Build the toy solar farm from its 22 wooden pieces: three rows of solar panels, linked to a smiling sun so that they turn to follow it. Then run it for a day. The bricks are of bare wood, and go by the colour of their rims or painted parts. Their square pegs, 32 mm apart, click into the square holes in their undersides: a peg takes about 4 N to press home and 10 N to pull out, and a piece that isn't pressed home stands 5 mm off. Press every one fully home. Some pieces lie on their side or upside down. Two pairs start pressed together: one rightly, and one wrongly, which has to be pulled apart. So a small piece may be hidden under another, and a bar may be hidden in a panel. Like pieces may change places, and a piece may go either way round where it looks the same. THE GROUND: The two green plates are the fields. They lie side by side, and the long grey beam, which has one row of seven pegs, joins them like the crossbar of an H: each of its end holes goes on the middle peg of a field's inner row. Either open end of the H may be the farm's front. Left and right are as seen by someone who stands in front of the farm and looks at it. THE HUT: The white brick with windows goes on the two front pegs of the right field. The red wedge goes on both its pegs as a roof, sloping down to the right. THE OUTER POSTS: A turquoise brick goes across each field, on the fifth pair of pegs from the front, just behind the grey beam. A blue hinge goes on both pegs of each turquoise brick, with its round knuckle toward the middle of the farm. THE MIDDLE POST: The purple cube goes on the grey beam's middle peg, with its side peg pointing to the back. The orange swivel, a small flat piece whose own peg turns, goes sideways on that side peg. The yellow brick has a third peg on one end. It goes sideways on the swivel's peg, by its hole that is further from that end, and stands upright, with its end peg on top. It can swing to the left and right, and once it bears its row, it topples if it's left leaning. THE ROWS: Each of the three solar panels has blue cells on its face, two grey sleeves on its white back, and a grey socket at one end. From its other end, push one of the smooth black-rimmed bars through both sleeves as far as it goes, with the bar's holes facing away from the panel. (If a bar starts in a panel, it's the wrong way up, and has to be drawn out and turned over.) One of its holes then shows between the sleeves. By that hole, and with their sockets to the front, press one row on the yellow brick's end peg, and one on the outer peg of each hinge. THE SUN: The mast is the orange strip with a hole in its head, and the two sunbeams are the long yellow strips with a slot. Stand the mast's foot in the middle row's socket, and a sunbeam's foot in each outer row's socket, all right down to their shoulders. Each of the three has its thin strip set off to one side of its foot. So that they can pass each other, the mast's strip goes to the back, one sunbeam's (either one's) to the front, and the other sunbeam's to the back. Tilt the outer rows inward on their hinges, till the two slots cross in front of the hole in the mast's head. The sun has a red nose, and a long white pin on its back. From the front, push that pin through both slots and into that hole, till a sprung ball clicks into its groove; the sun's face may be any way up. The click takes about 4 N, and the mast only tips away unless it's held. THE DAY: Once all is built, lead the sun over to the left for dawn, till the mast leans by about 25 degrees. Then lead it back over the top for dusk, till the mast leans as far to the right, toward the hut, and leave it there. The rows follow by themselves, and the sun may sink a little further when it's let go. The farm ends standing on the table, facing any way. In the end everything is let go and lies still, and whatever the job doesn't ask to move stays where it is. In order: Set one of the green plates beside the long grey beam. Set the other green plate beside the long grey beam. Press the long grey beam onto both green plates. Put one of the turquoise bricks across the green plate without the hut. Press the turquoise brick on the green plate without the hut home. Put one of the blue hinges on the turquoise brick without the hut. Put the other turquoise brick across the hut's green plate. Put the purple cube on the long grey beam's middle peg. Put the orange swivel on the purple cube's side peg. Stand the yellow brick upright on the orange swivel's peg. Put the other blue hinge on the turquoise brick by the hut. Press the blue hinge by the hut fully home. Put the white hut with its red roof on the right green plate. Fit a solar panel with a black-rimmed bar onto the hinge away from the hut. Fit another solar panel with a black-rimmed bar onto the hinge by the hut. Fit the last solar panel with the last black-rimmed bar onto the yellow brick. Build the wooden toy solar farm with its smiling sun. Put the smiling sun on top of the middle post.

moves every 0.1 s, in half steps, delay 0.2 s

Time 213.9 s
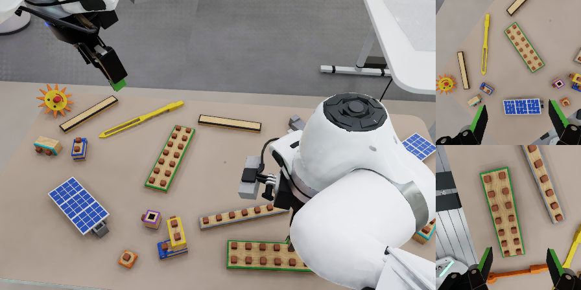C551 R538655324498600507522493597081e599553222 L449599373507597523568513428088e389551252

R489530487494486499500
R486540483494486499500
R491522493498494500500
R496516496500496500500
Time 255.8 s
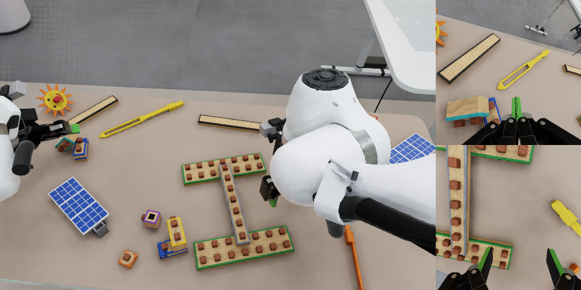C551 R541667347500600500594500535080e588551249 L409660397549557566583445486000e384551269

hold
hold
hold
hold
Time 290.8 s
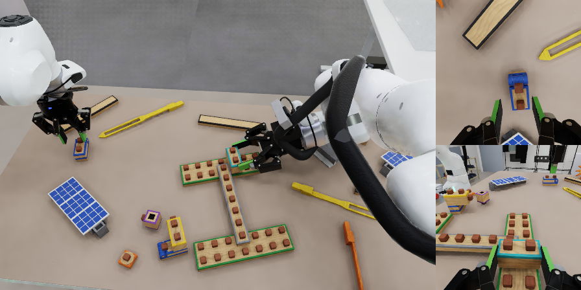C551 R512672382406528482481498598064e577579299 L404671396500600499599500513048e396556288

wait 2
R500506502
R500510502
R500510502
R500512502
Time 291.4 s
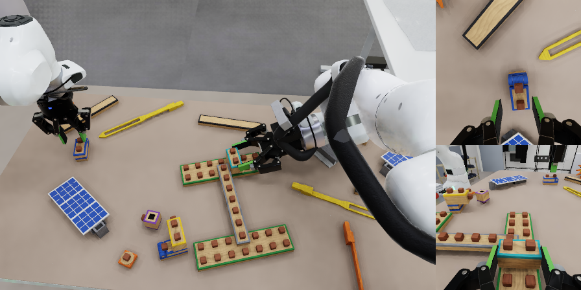C551 R512673382406528482481498598064e577579299 L404671396500600499599500513048e396556288

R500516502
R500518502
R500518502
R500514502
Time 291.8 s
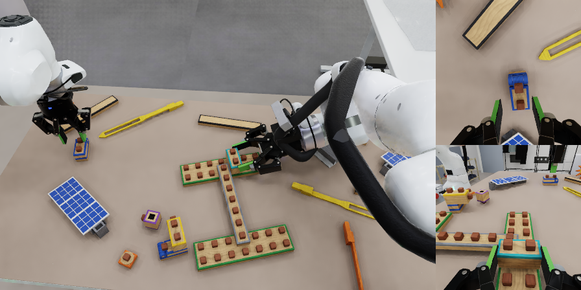C551 R512673382405527482481498598064e577579300 L404671396500600499599500513048e396556288

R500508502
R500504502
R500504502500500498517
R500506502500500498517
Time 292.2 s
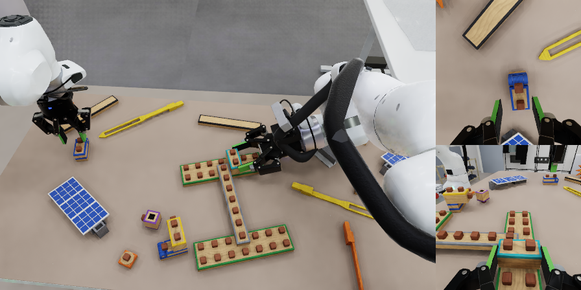C551 R512674382405527482481498598064e577580300 L404671396500600499599500513048e396556288

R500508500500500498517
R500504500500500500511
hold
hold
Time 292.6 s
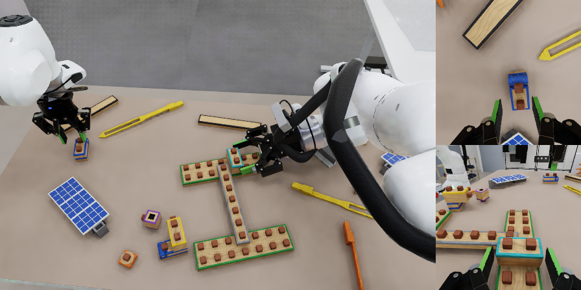C551 R512675382406528482481499598079e577580300 L404671396500600499599500513048e396556288

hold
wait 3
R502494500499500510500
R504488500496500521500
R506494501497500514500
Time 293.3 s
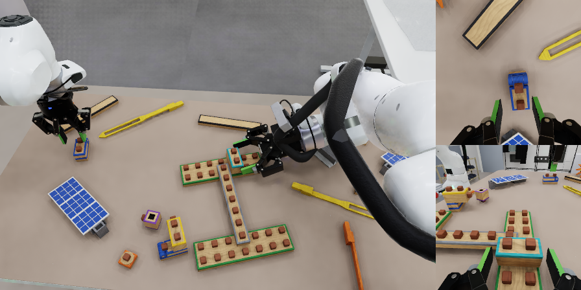C551 R512674382405527482481498598080e577580300 L404671396500600499599500513048e396556288

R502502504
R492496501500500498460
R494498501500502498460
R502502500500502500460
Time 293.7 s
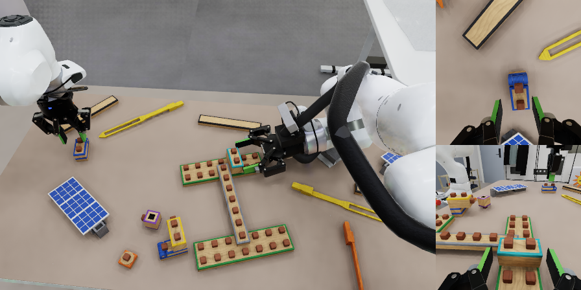C551 R513673382404519482481498598079e579582303 L404671396500600499599500513048e396556288

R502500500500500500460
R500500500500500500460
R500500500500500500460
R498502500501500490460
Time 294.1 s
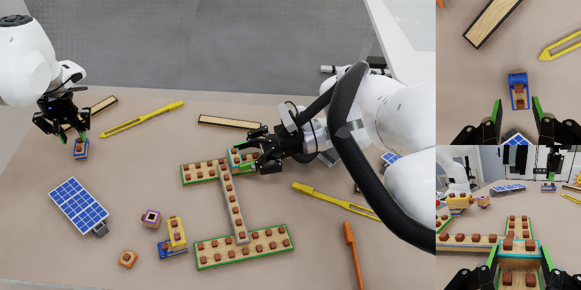C551 R513673382404519482482498598063e578582302 L404671396500600499599500513048e396556288

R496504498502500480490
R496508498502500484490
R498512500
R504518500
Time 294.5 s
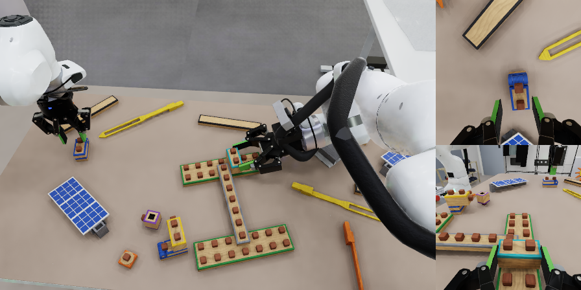C551 R512673382405527482481499598063e578580300 L404671396500600499599500513048e396556288

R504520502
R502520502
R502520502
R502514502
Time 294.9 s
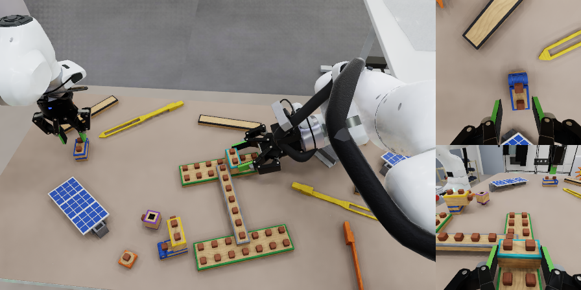C551 R512673382405526482481499598063e577580300 L404671396500600499599500513048e396556288

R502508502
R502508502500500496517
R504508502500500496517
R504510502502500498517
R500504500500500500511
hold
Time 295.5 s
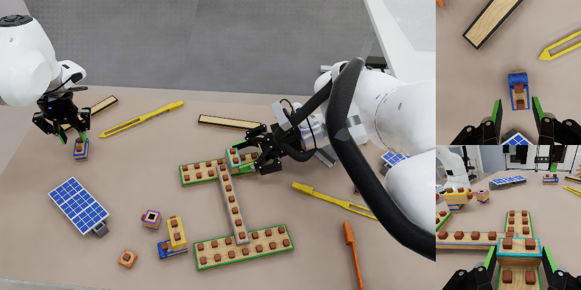C551 R512674382406528482481499598073e577580300 L404671396500600499599500513048e396556288

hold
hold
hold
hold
